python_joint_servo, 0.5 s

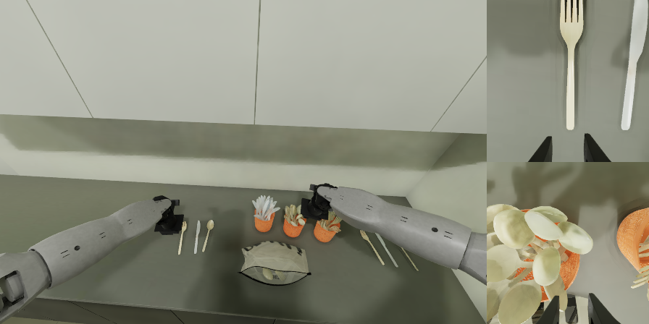R joints -54 -46 80 86 -127 -25 -57, 627 -218 168, 28 -1 -96, -23 -97 -6, 20. L joints 48 53 -78 -78 115 46 -40, 588 347 107, 12 0 -99, 5 -100 1, 21. Torso joints -44. Base. Camera 155 59 894, 74 0 -67, 0 -100 0
right.servo_j([-0.935, -0.804, 1.404, 1.504, -2.224, -0.433, -0.995])
right.gripper.move(0.020)
left.servo_j([0.841, 0.921, -1.365, -1.364, 2.010, 0.797, -0.702])
left.gripper.move(0.021)
torso.move(-0.044)
base.move(0.000, 0.000, 0.000)

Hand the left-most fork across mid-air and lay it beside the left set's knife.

right.servo_j([-0.934, -0.778, 1.406, 1.448, -2.254, -0.421, -1.004])
right.gripper.move(0.019)
left.gripper.move(0.022)
